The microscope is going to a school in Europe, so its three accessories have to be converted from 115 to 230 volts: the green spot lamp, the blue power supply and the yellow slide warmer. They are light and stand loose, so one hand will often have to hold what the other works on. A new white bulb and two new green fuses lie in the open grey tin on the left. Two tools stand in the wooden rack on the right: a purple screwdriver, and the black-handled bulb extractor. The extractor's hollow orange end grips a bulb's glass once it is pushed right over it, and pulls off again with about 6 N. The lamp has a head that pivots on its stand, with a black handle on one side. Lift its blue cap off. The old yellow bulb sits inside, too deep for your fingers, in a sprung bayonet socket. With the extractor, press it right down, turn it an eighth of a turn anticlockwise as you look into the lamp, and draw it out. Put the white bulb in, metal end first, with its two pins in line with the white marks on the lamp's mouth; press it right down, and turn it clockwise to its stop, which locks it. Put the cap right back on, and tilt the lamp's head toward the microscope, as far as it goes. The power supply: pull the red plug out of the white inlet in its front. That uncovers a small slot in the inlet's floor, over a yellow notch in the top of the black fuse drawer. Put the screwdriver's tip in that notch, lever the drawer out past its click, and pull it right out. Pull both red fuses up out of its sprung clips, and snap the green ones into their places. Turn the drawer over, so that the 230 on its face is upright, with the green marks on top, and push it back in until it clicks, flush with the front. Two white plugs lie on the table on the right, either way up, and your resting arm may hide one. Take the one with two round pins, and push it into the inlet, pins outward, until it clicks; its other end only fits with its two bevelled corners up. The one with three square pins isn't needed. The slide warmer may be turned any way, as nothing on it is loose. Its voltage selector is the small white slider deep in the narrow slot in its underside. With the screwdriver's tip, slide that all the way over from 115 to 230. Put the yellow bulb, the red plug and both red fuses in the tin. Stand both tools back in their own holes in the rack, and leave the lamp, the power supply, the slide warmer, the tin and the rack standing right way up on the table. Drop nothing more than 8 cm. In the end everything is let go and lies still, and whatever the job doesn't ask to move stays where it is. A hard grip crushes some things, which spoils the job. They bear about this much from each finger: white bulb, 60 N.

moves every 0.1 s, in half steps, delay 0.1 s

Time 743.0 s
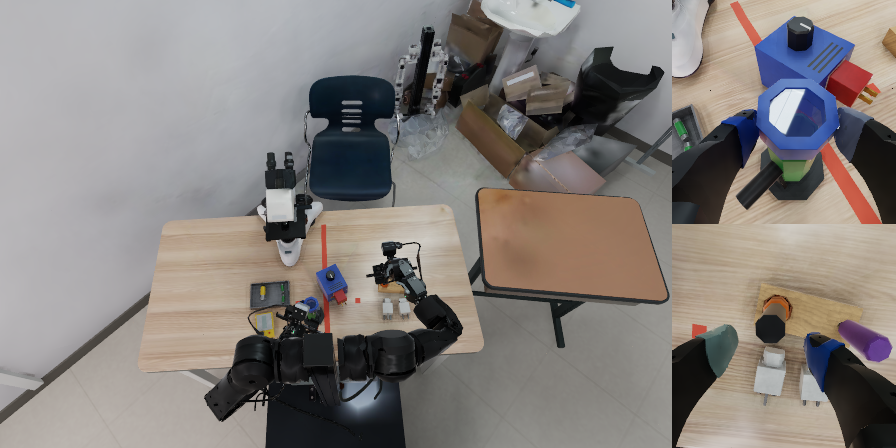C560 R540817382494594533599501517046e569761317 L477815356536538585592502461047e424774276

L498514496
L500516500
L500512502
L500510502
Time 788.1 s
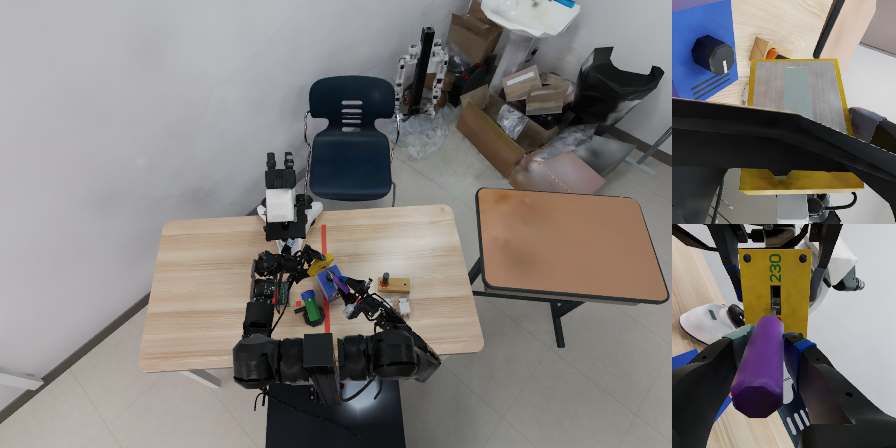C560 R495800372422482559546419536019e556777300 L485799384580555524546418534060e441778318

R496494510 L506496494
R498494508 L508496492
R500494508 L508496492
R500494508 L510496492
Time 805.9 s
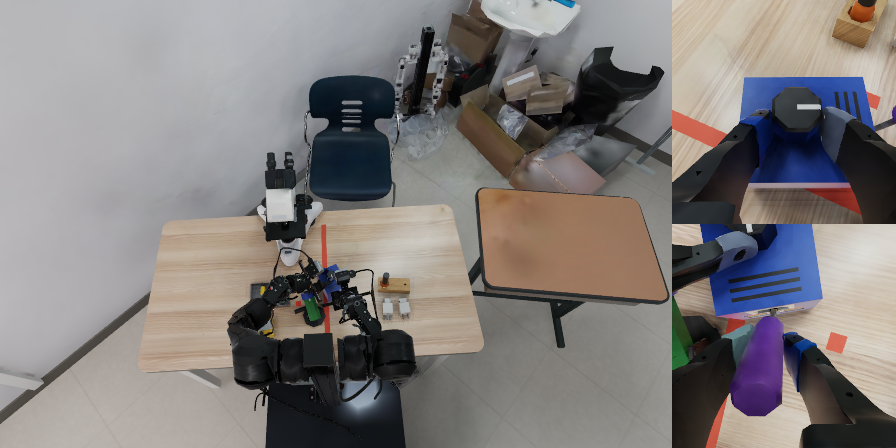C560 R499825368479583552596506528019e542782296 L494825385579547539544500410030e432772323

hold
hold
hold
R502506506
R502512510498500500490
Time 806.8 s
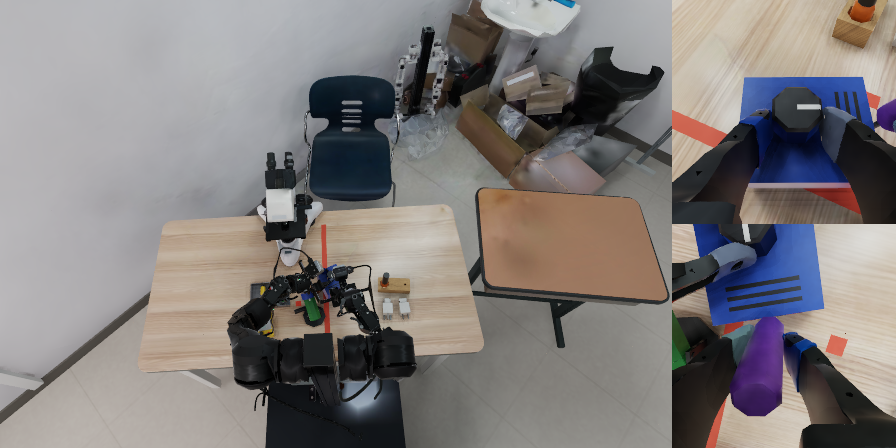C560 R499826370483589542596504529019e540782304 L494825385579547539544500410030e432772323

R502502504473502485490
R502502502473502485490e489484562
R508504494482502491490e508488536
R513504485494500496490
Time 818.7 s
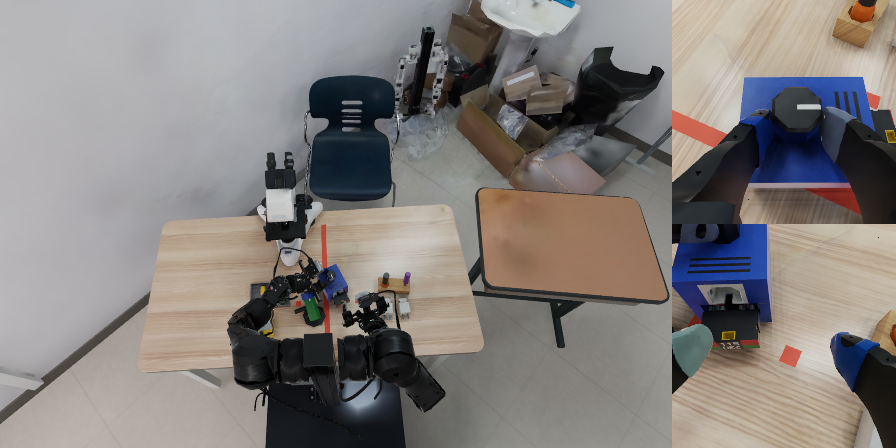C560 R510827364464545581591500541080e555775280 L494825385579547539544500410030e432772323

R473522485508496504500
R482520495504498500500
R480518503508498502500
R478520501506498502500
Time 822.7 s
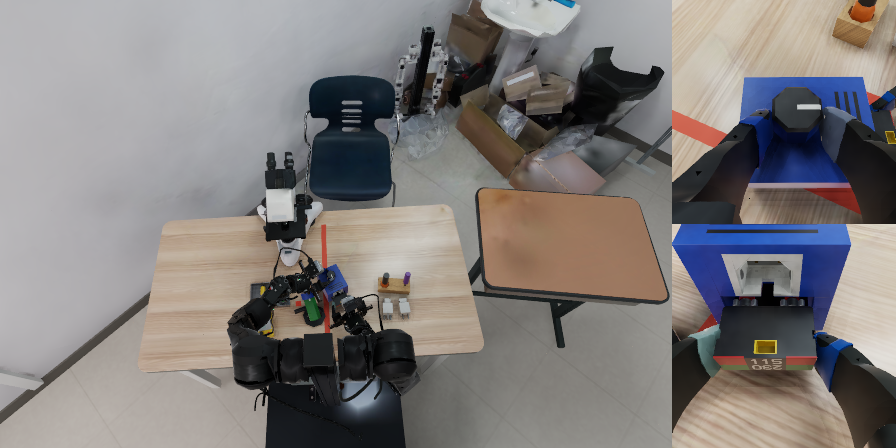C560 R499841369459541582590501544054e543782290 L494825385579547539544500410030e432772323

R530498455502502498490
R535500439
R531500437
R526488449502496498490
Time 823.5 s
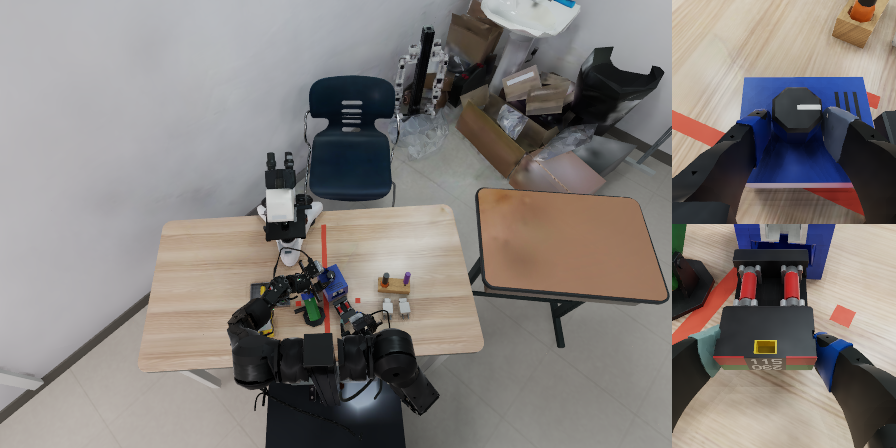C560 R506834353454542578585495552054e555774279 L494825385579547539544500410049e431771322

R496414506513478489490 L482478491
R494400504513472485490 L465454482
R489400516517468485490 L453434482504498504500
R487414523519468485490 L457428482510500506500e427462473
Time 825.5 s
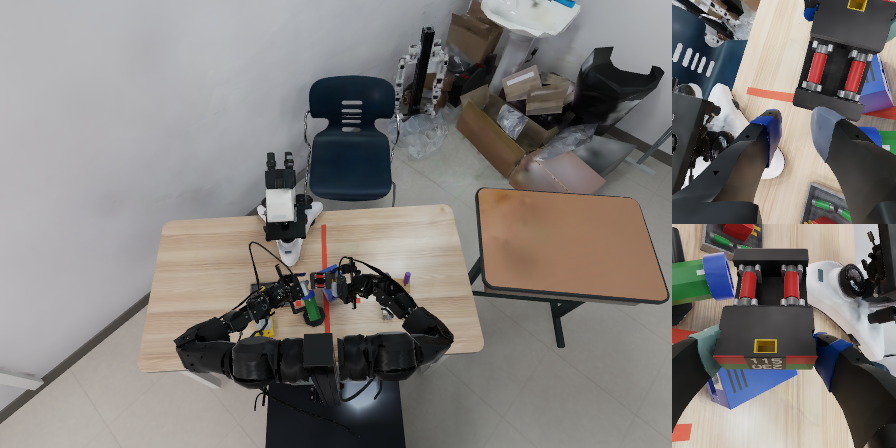C560 R489805374422554531490440580054e564767314 L477799371562546564531560426019e405756305

R487500525509482488490 L516528505506500506500
R493500520506490492490 L508522504502498506500
R489498516504492496490 L506514502
R491500514504492496490e497478530 L504510502
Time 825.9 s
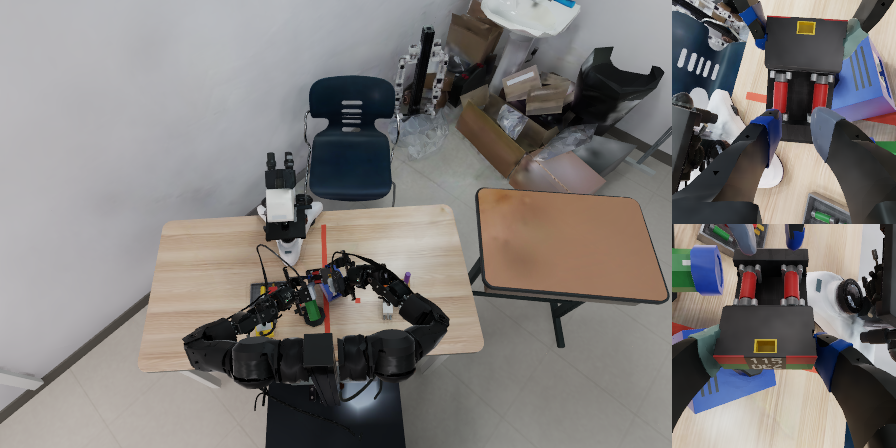C560 R487805377423558526478438575054e563764323 L479802372561546565529563428019e408760306

R489498516504492498490e497476534 L502510504
R493498518504492496490 L502508504e508512496
R497502520502496494490 L502508504500502500500e506512494
R491498518504494496490 L504508502
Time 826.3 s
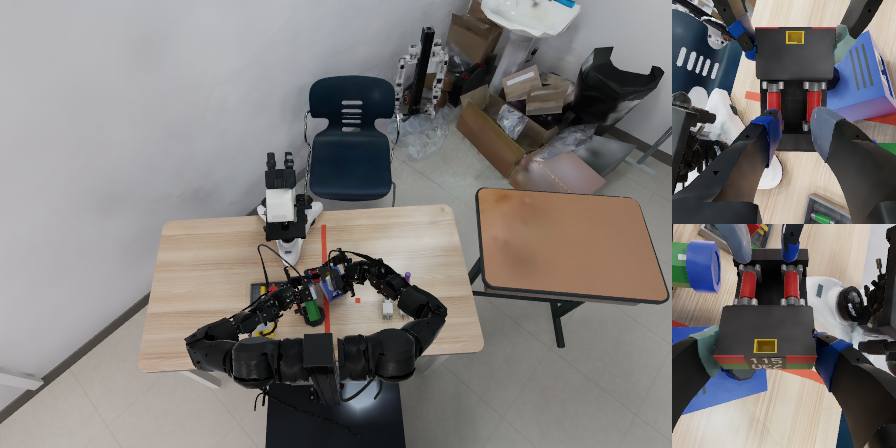C560 R486805380423560523472437573054e562761327 L480803373561546565529563428019e409761306

R492498510 L502506500
R498500506e499488512
Re504488508
R502498504
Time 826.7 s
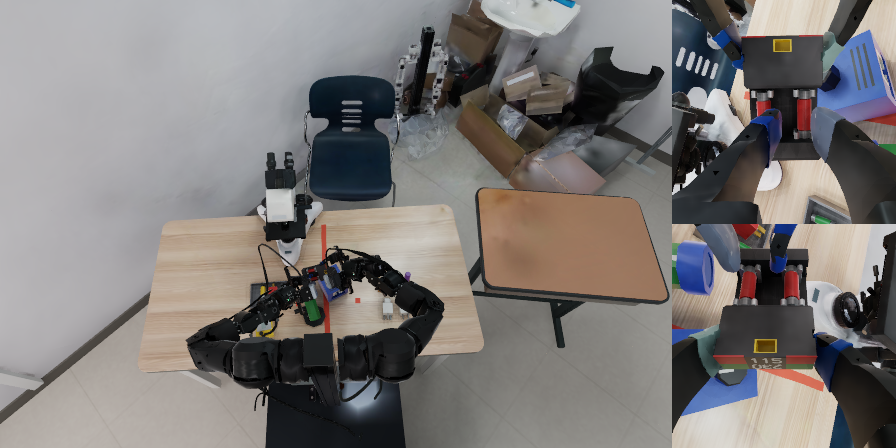C560 R484805380423560521470437571054e560760329 L479804374561546565529563428019e409762306

R506498506
R504498506
R502500504
hold
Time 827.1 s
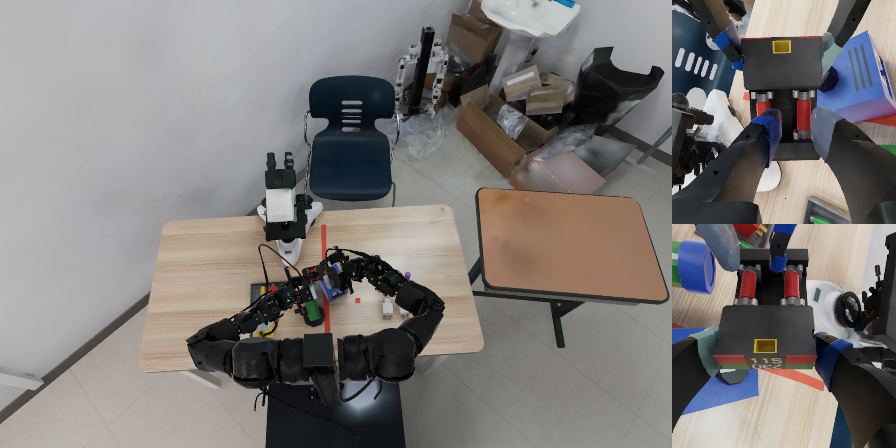C560 R484805380423560521470436571054e561759330 L480804373561546565529563428019e409762306

hold
hold
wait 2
L500506504500498502500
L502512508500496504500
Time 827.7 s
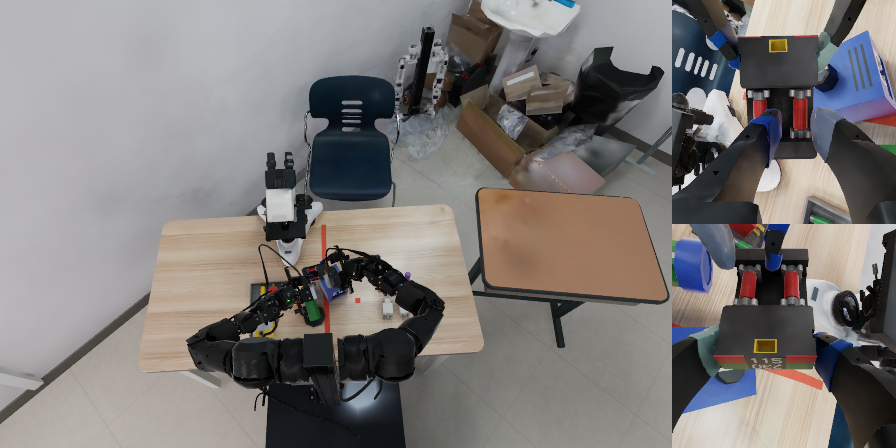C560 R484805381423560522470436571054e561759330 L480804374561546565529563428019e410762306

L500512508
L500512508498496504500
L500512508498494504500
L504510506
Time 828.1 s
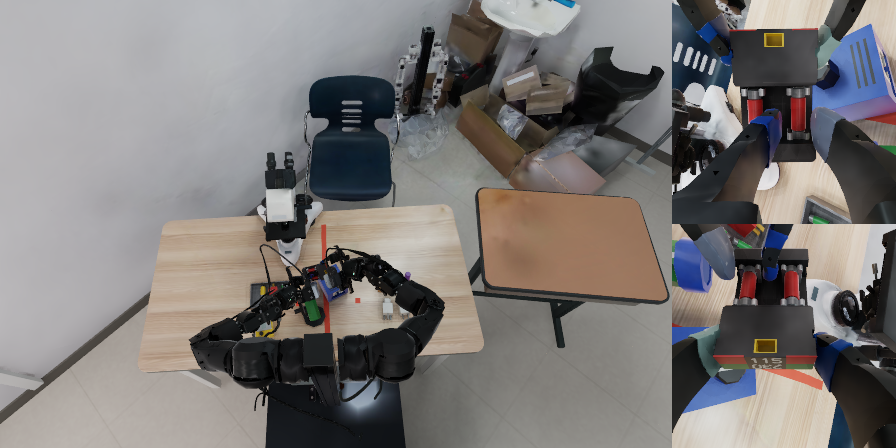C560 R484805381423560522470436571054e561759330 L480807375558548566529563428019e411764307

L500508506500496502500
L498508506
L500504502500498502481
L500502500500498502481
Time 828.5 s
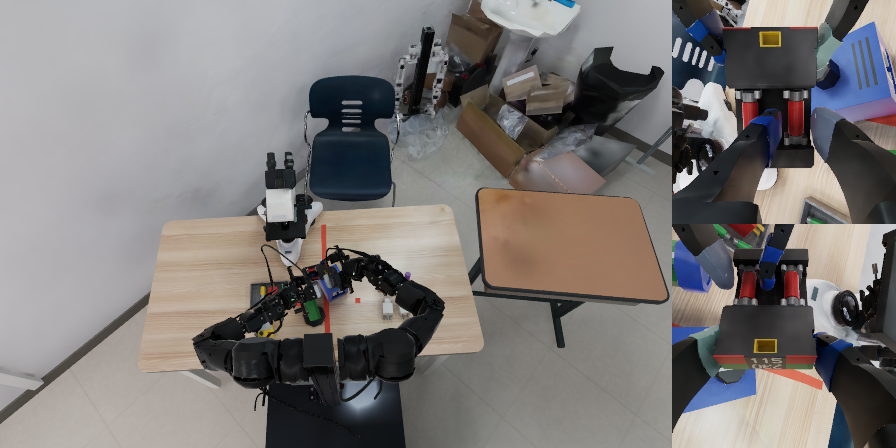C560 R484805381423560522470436571054e561759330 L481808376557548567530563429010e412765308

L498500500500500502492
L498500502500500502492
L498500502500500502492
hold
hold
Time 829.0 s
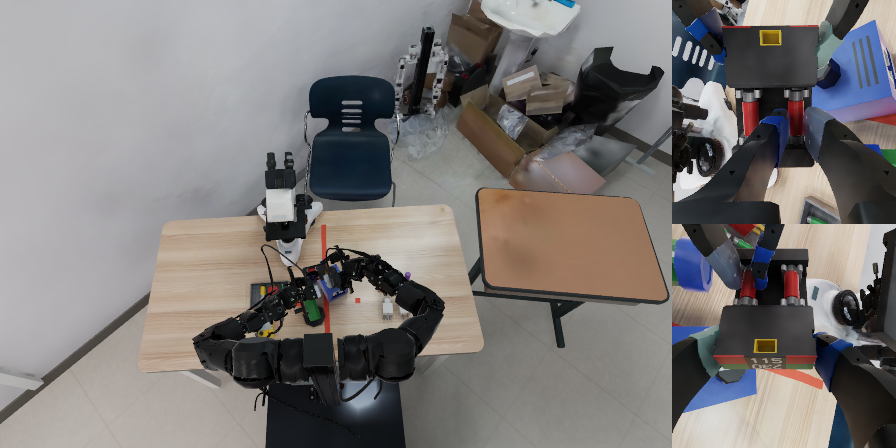C560 R485805381423560522470436571054e561759330 L481808376557549566530563428009e412764307

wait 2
L495486486
L489472472500498500492
L479476467494492494492
R506506504 L473488471490486492492
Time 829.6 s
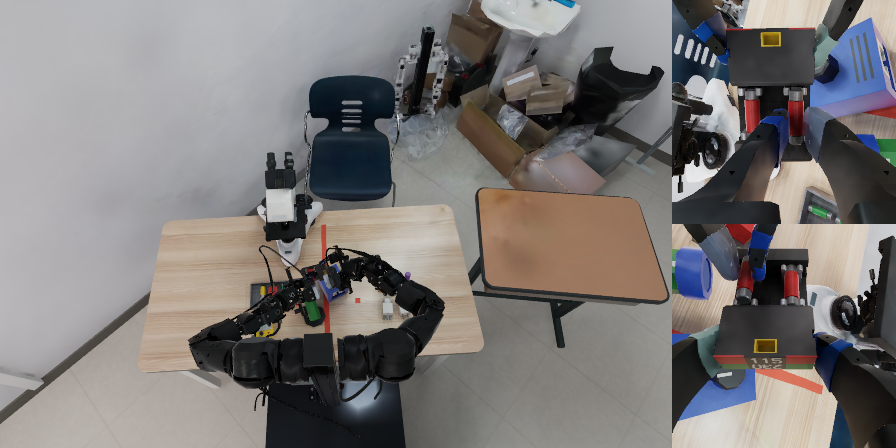C560 R484805381423560522470436571054e561759330 L479804372556549567531562428009e409762305

L459510486486474493492
L454524494480468491492
L450530496480468489492
L448528498482468491492
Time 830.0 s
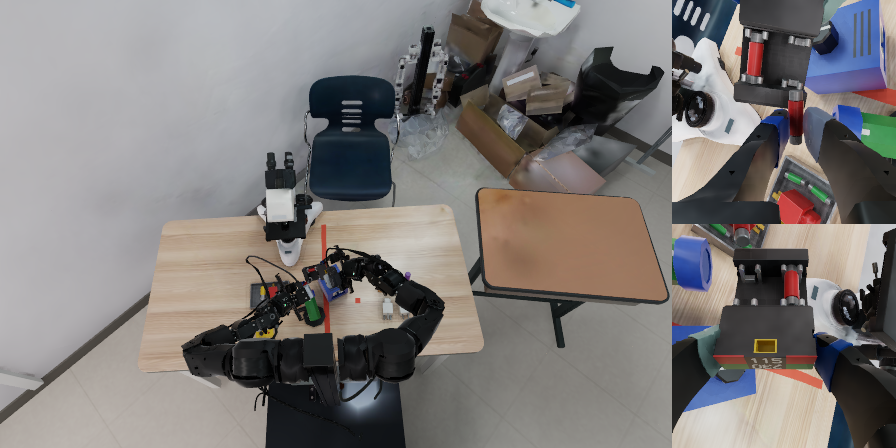C560 R485805381423560522470436571054e561759330 L470808370545555571549551429009e407760301

L446530496480466491492
L448530498480466491492
L448530498480466491492
L448528498480466491492
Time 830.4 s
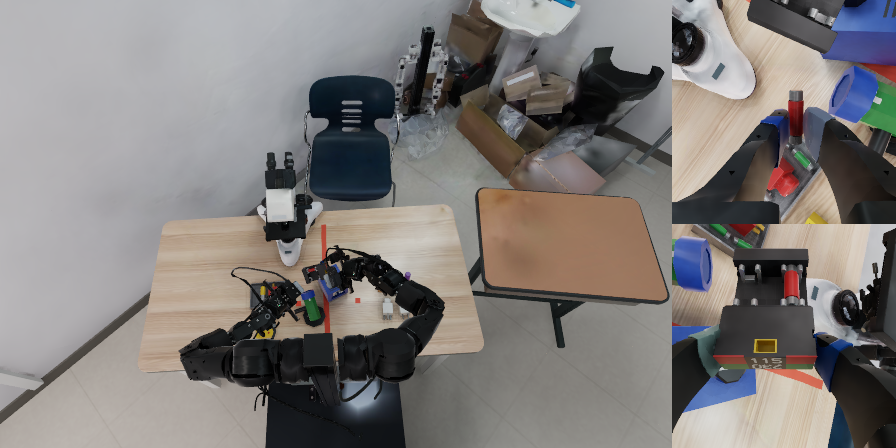C560 R485805381423560522470436571054e561759330 L460814370532563571568538437009e407760299

L446528498482466491492
L446530498482466491492
L448532496480466491492
L452530498480466491492
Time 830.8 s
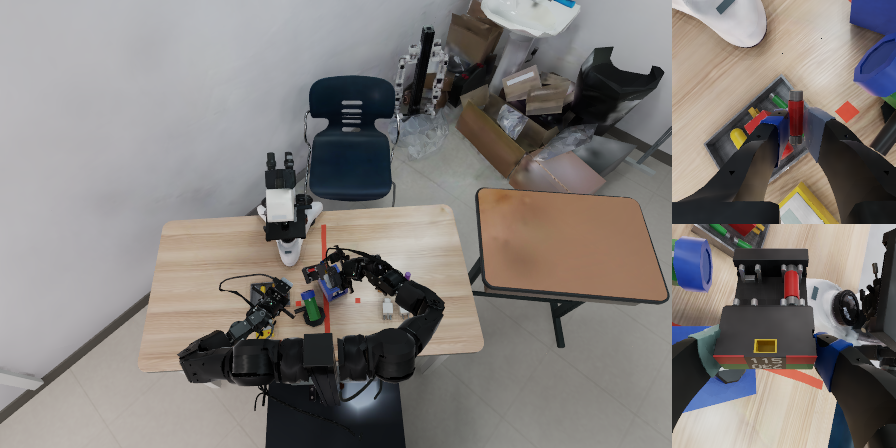C560 R485805381423560522470436571054e561759330 L450820369519571568583525451009e407761297

L452528500482466491492e509512488
L452528498482466491492e509514488
L450528498480466489492
L448526500482466489492
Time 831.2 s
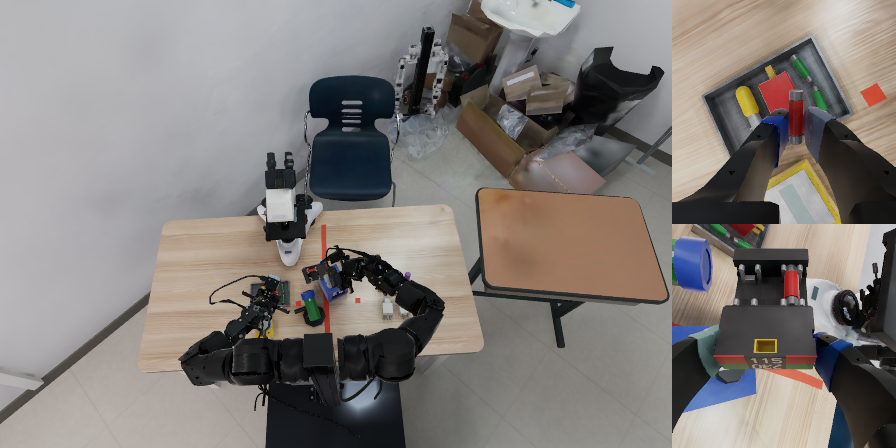C560 R485805381423560522470436571054e561759330 L440825369509579560594513469009e408762296

L448526502482466491492
L450528500482466491492
L452528502482466491492
L450526504482466491492
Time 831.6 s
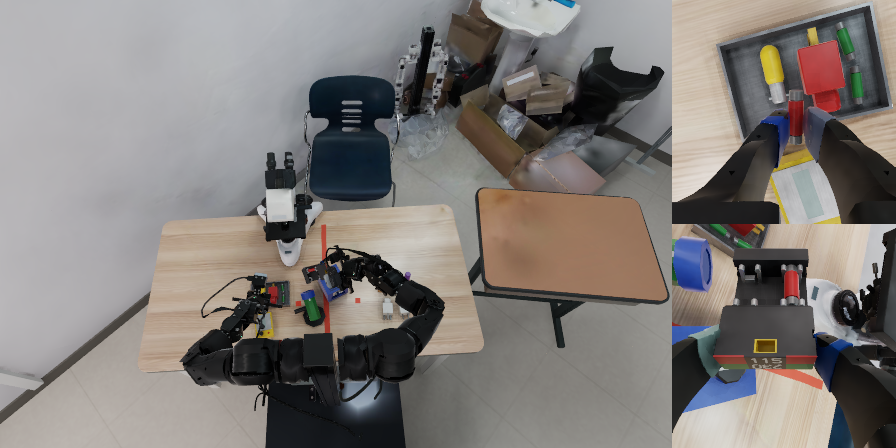C560 R485805381423560522470436571054e561759330 L430832368501587550599504490009e409764297

L458532502486472491492
L468536503490478494492
L480532501492484496492
L488526501496492498492
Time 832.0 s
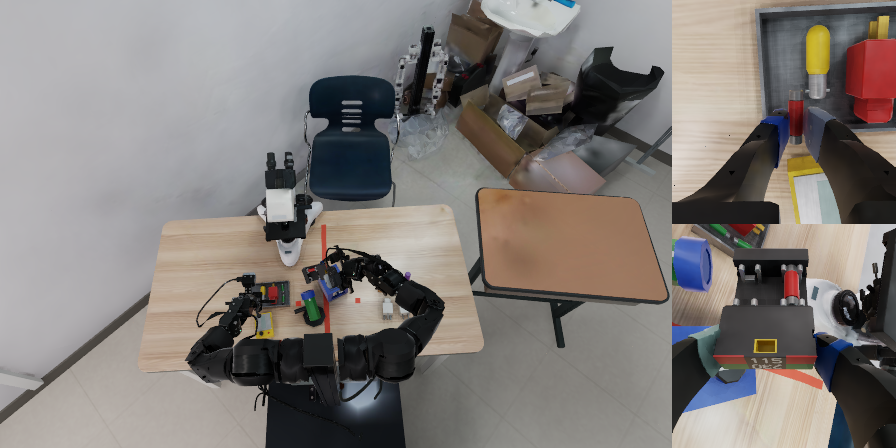C560 R485805381423560522470436571054e561759330 L423838368497591542600500506010e411766299

L494524502
L498522500
L500518502
L500516502
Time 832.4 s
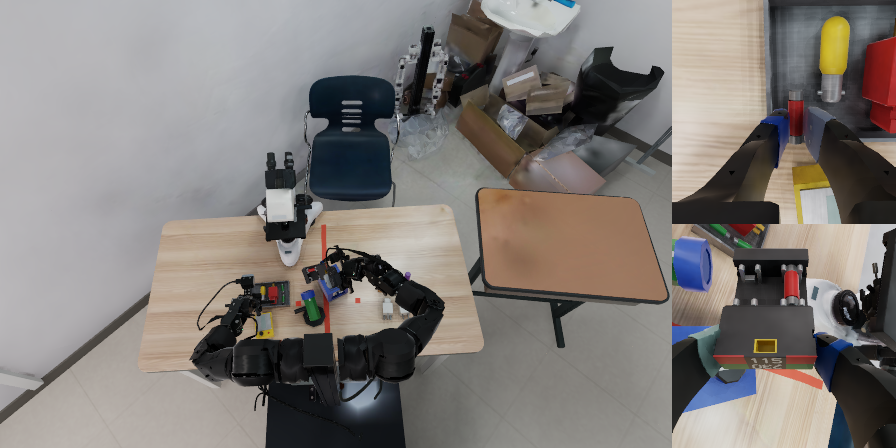C560 R485805381423560522470436571054e561759330 L422842368497591541600499508010e413768300

L500516500
L500514500
L500512500
L500510500
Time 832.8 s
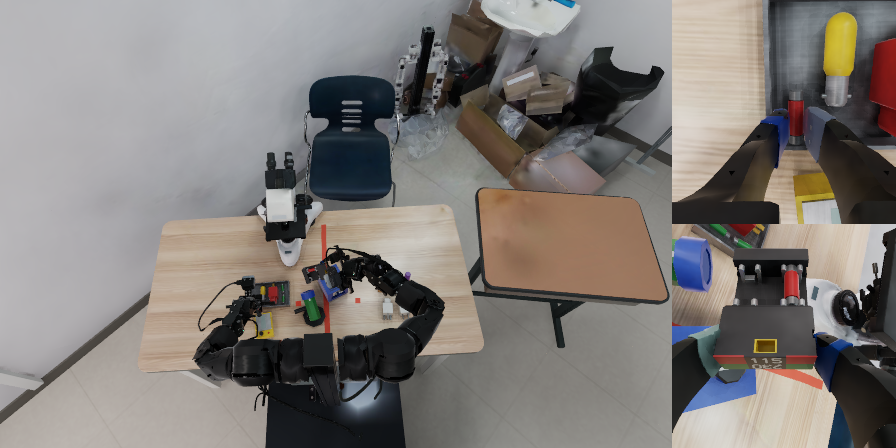C560 R485805381423560522470436571054e561759330 L423845368497591541600499508010e414769301

L500506500500500500514
L500504500500500502507
hold
L494500500
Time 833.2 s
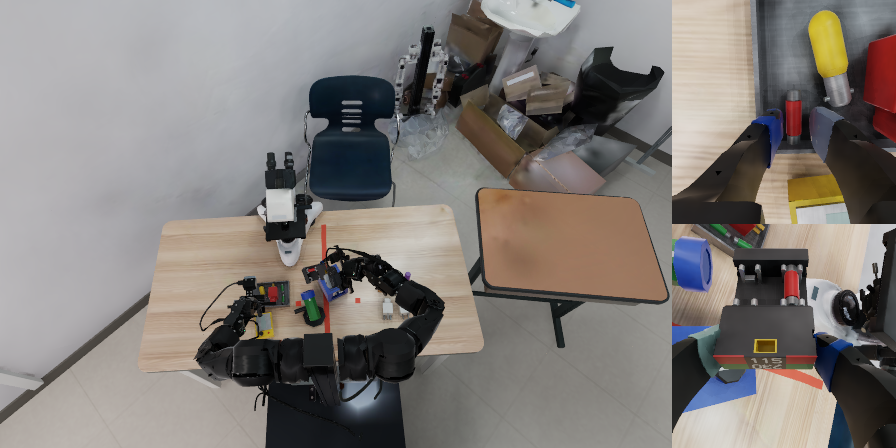C560 R485805381423560522470436571054e561759330 L424846368498591541600499507016e415770301

L494500500
L496500500
hold
hold
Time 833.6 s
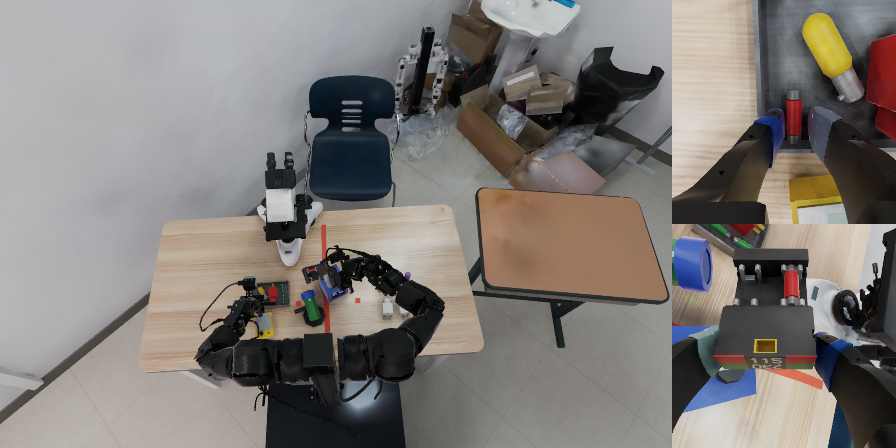C560 R485805381423560522470436571054e561759330 L423846368498591541600499507016e414769300

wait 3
L498466500
L498434498
L536424500502504498500
L582432498500510498500
L602468494500514496500
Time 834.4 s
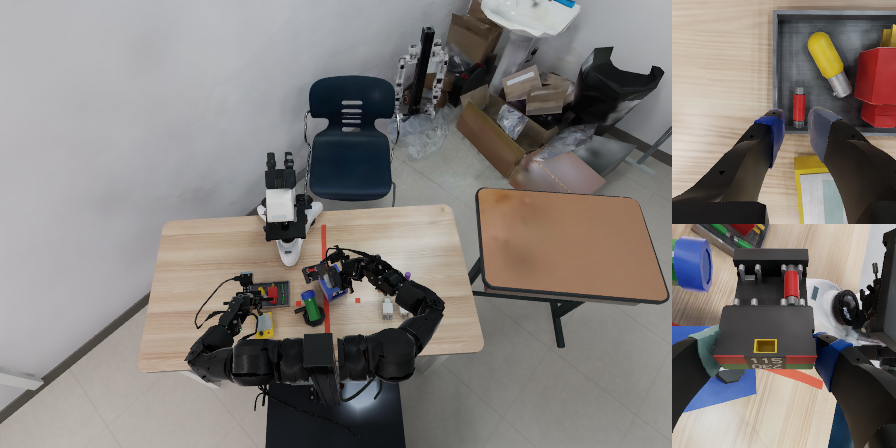C560 R485805381423560522470436571054e561759330 L427833367495591541600503507016e411766299

L588496496500512496500
L572508495498508498500
L556506496498508498500e528528499
L542512502500506498500e530528497
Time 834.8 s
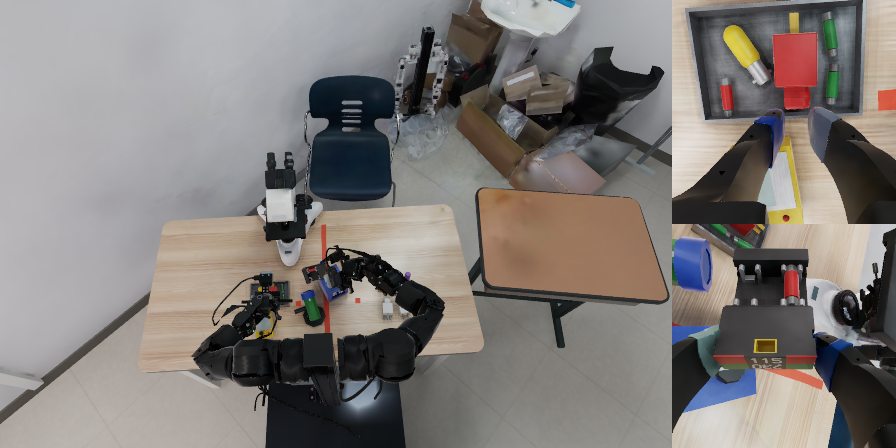C560 R485805381423560522470436571054e561759330 L441832368497590543600503501016e415769301

L530522499
L522526497498504498500
L518520499
L518516499
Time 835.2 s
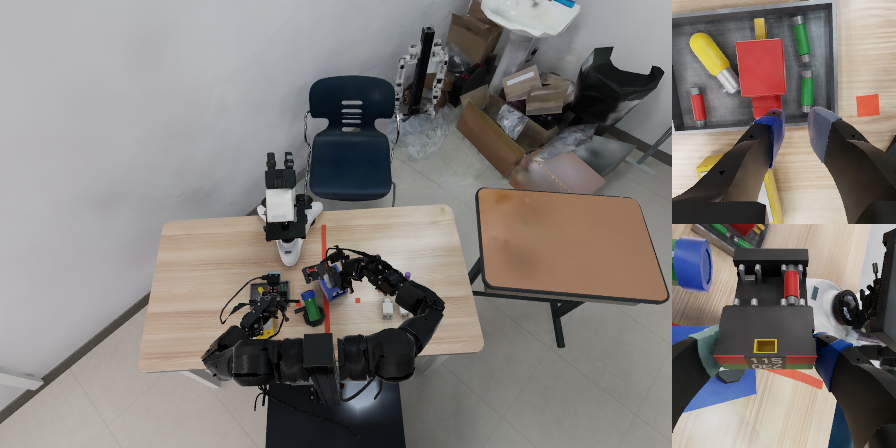C560 R485805381423560522470436571054e561759330 L445836368498590543600503499016e419773301

L516514501e522516497
L512508501e518514493
L508512498
L504516498
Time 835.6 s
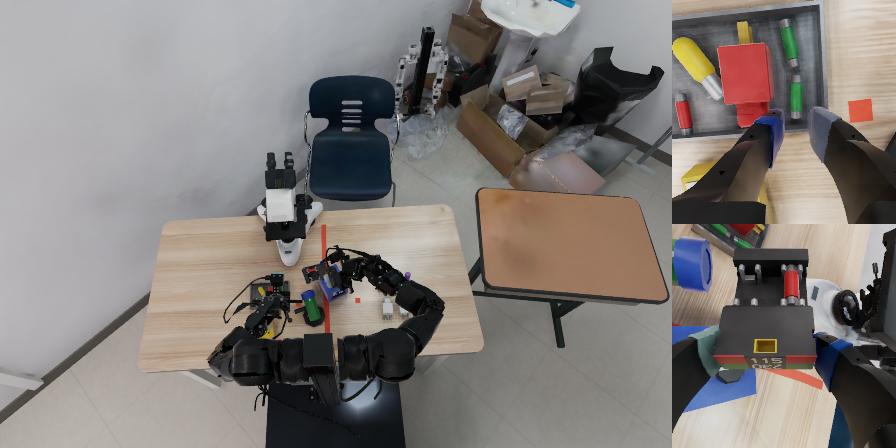C560 R485805381423560522470436571054e561759330 L447838369498590543600502499016e422775301

L504516502
L506508502
L504502502
L506500502
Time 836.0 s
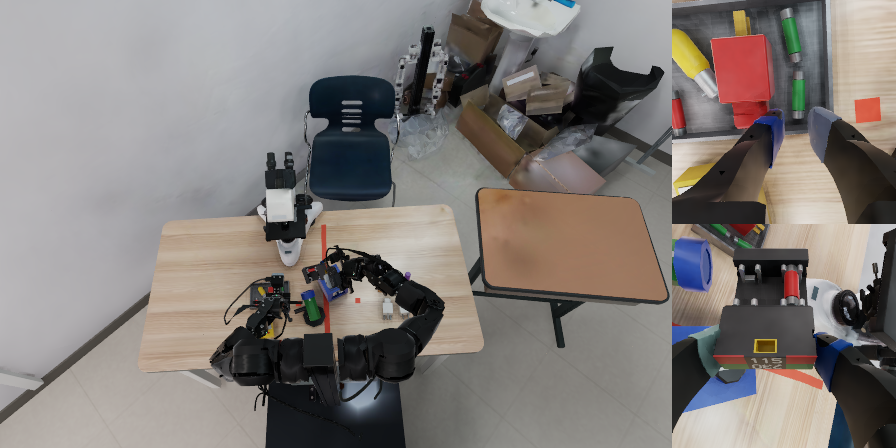C560 R485805381423560522470436571054e561759330 L447840368498591542600503499016e423776301

L506500502e508506496
L506500500
L506502496
L504504494
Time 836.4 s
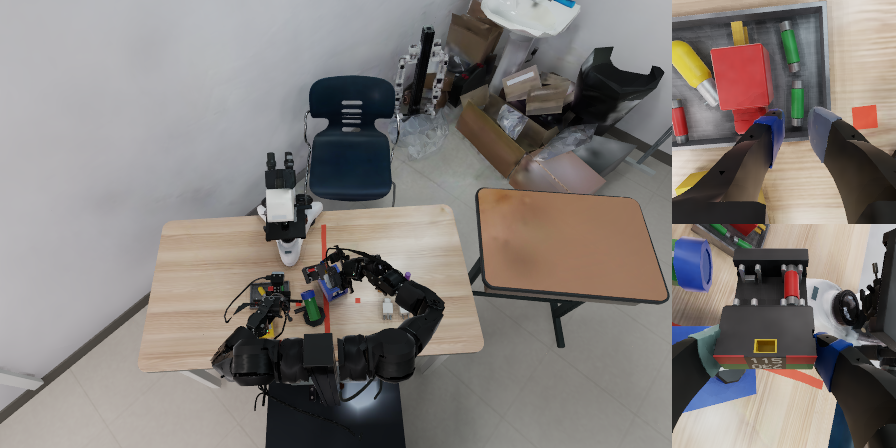C560 R485805381423560522470436571054e561759330 L447839370498590544600502499016e424776301

hold
hold
hold
hold
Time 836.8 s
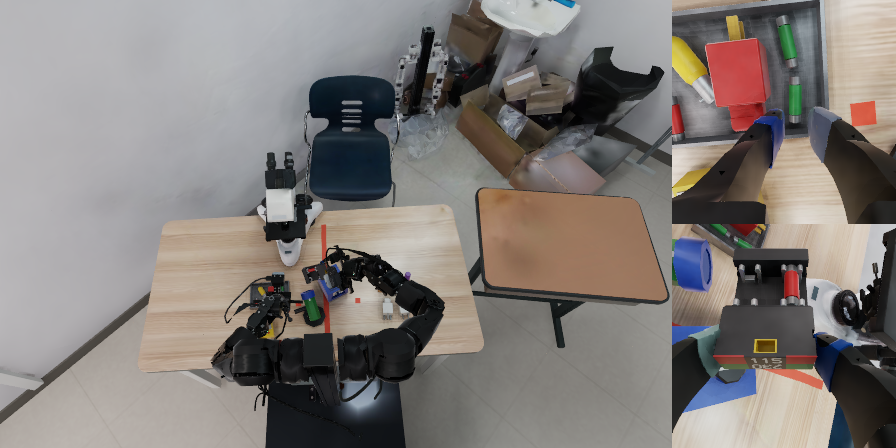C560 R485805381423560522470436571054e561759330 L447840369499590543600502498016e424777301

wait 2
L500508504500502502500
L500516506
L500514508
L499510512502500504500
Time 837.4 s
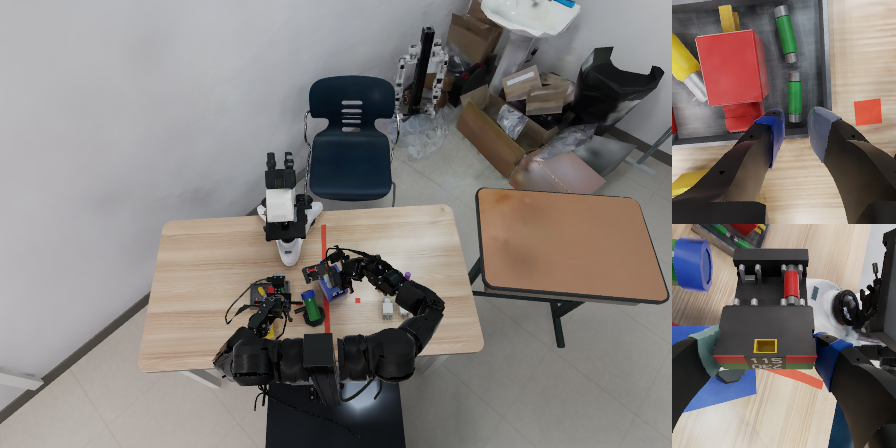C560 R485805381423560522470436571054e561759330 L447843369499591541600502498016e425777301

L499510512
L501510512
L500508510
L500504510502502502500
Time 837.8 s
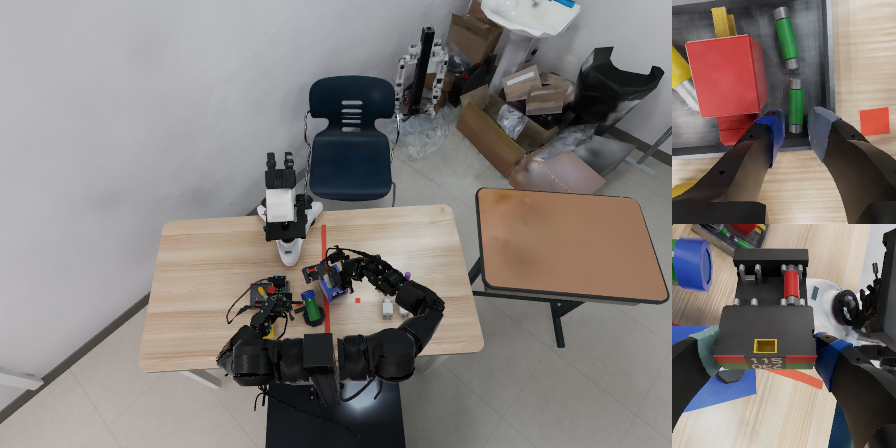C560 R485805381423560522470436571054e561759330 L447845370498591541600503498016e427778302

L500502508
L500500508502502502485e510506498
L500498506502500502485e508506496
L500500502500498500492
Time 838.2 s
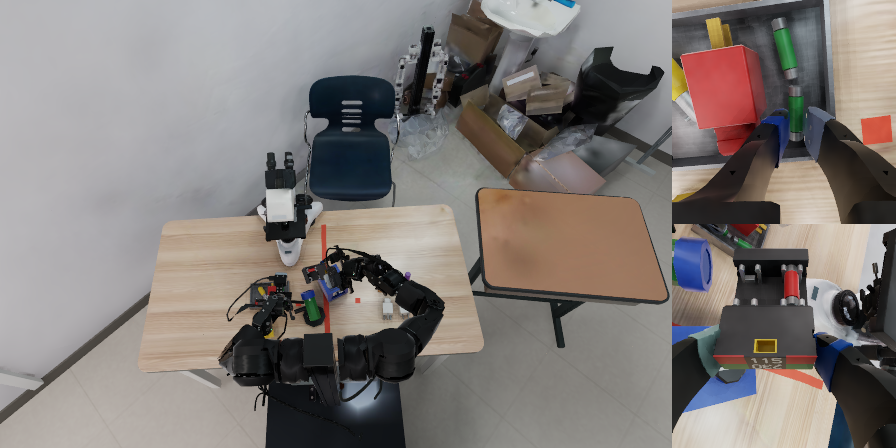C560 R485805381423560522470436571054e561759330 L448845371497591542600505497009e428778303

L498500500500500500492
L500500500500500500492
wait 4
L499478488
L497456476
L505456480508514502492
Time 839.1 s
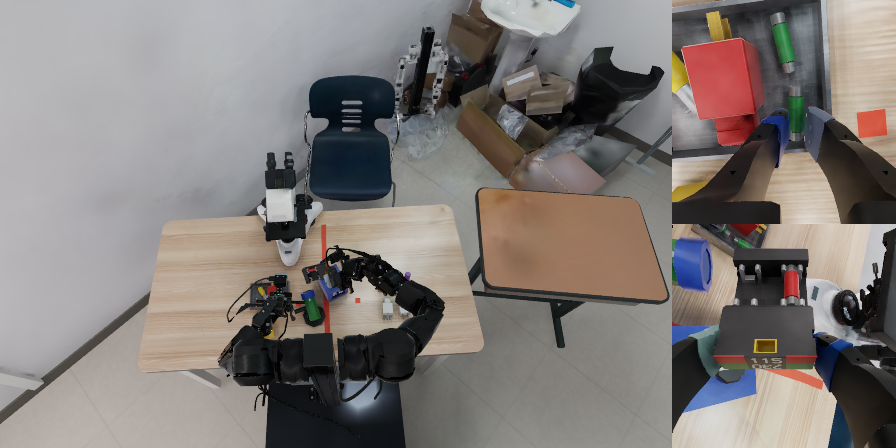C560 R485805381423560522470436571054e561759330 L447842369497591541600505497009e426778301

L513466489516526505492
L516478493518532507492
L514484497518534507492
L514486499520534507492
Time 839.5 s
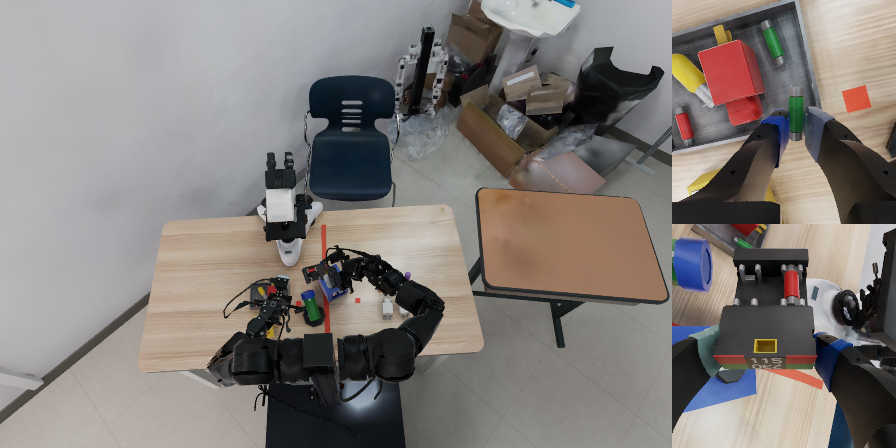C560 R485805381423560522470436571054e561759330 L450836368503585552597510479009e421775296

L512486499520532509492e487492479
L518484497518534509492e489492481
L522478499518532507492
L522472501520532507492
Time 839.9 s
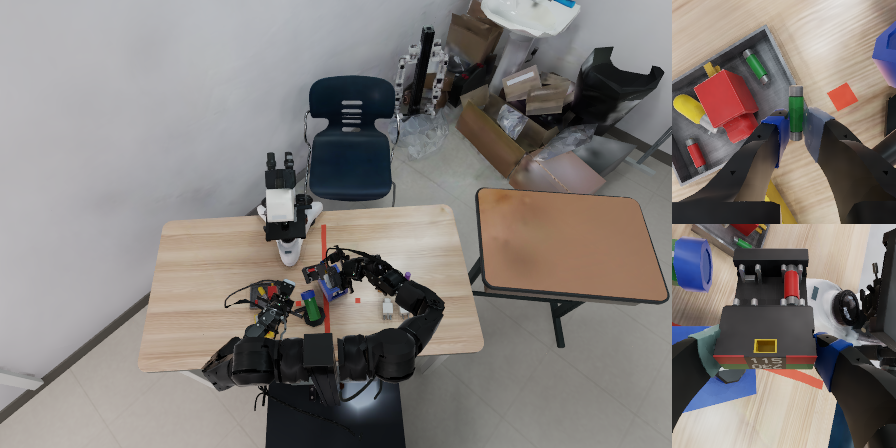C560 R485805381423560522470436571054e561759330 L453832368511578562589520459009e418773294

L528470497520534507492
L530466499520534507492
L532460503520534507492
L536456504520534507492
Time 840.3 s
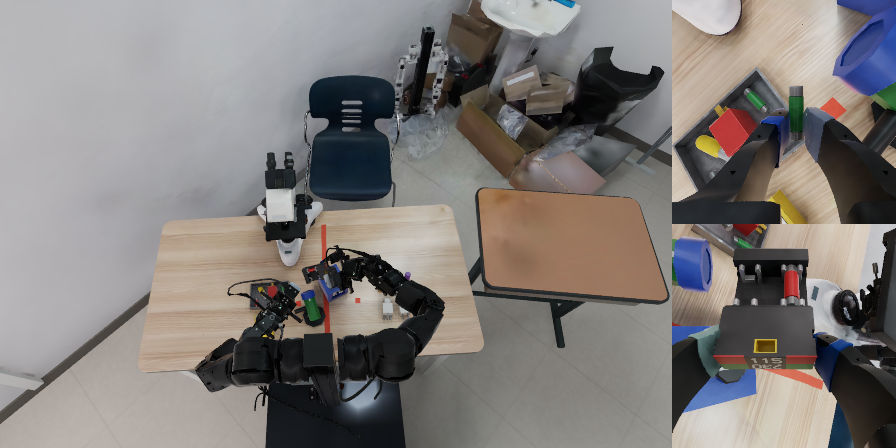C560 R485805381423560522470436571054e561759330 L458826368522570568576531443009e415770293

L538454504522532507492
L540452504522532505492
L542452502520534507493
L540450504520534507492
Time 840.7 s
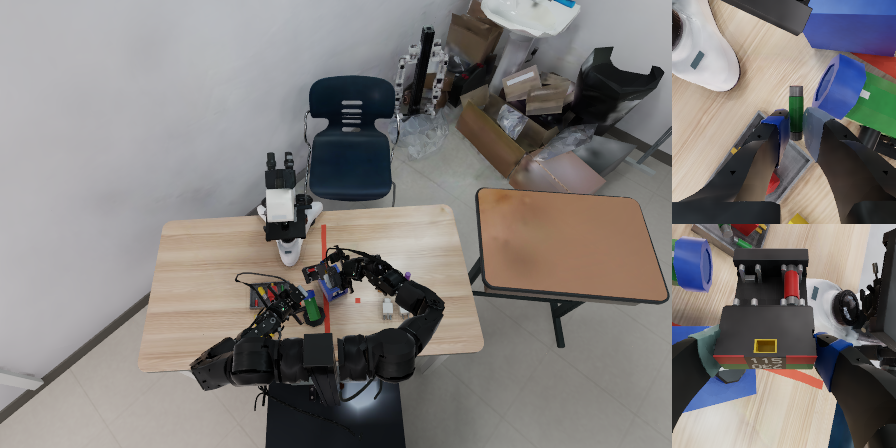C560 R485805381423560522470436571054e561759330 L466817368535561571560544433009e412768294

L542448502522534507492
L540450502522534507493
L542450502520534507493
L538450504520532507493
